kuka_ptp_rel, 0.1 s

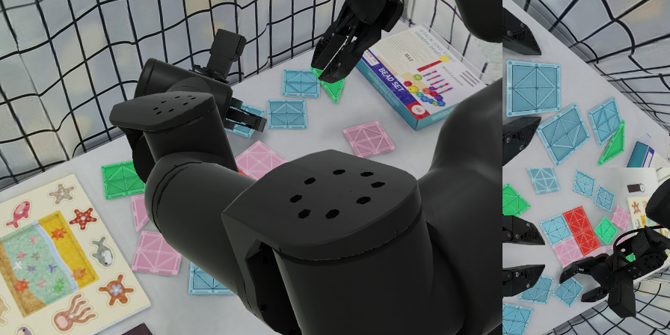R joints -53 -58 55 -112 -33 53 48, 473 -153 187, 13 53 -84, 96 -27 -2, 29. L joints -64 2 -91 -35 54 22 -21, 601 -67 11, 34 -55 -76, -86 -52 -1, 87. Camera -108 381 872, 53 -36 -77, -56 -83 0

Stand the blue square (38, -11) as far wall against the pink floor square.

R: GRIP(30.5)
L: PTP_REL {A1 0.03, A2 0.20, A3 0.18, A4 -0.44, A5 0.34, A6 0.30, A7 0.46}
L: GRIP(66.5)
